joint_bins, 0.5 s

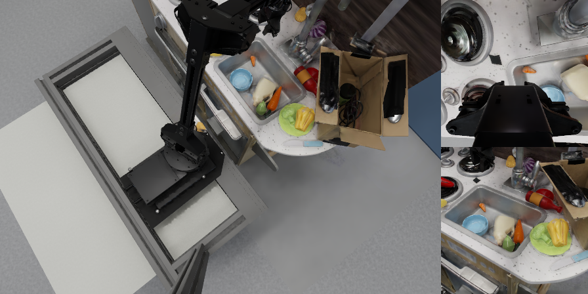R joints 19 25 -2 14 56 28, 381 162 165, 11 22 -97, -25 -94 -24, 25. Camera -6 -141 691, 14 19 -97, 80 -60 0

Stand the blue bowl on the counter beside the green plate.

136 130 152 110 116 208 129
